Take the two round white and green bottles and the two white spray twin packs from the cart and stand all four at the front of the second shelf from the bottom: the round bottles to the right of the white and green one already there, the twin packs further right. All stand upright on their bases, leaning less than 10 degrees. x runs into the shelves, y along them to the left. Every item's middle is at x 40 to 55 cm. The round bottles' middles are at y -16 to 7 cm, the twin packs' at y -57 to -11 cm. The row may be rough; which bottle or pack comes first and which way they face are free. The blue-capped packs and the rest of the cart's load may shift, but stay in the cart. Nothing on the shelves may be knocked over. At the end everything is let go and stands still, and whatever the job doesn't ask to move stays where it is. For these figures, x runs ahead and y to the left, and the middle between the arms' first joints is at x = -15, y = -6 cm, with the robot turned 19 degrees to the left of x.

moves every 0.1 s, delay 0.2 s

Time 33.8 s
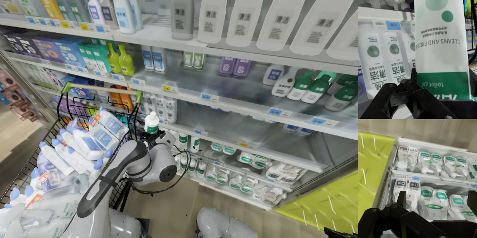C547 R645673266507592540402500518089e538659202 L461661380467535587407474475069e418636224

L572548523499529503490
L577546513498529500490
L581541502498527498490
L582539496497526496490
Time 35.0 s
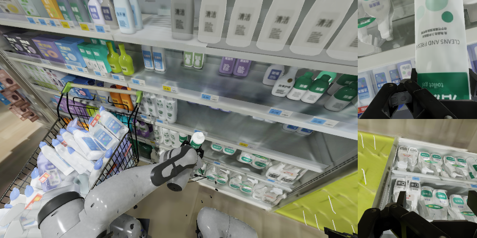C547 R645673266507592540402500518089e538659202 L528697381536530588413475543069e433620262

L548569509507504496490
L538569517508501496490
L527565525508499494490
L521561529509497492490
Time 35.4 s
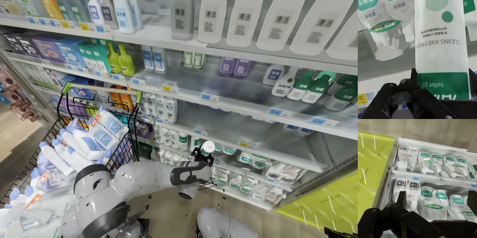C547 R645673266507592540402500518089e538659202 L545713380541521589415475546069e442621283

L518555530508496492490
L517551530507496492490
L517545528505496493490
L516540527504496493490
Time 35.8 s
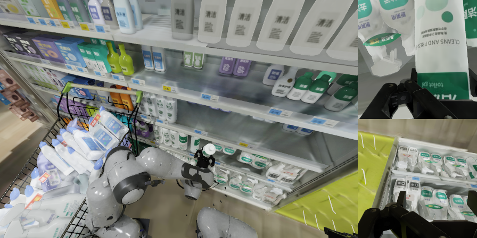C547 R645673266507592540402500518089e538659202 L549729389537509592411475538069e452631306

L515536523502496493490
L513534519501496493490
L511532515497496493490
L508530513494495494490
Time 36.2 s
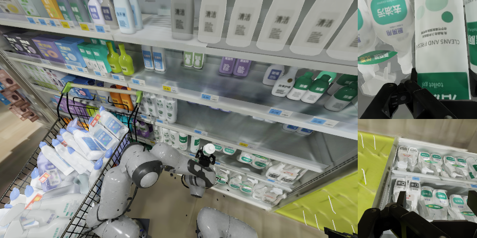C547 R645673266507592540402500518089e538659202 L552740398530504595407479530069e460642320

L505523513488494495490
L503518514483493496490
L503512515479495497490
L503508516477496498490
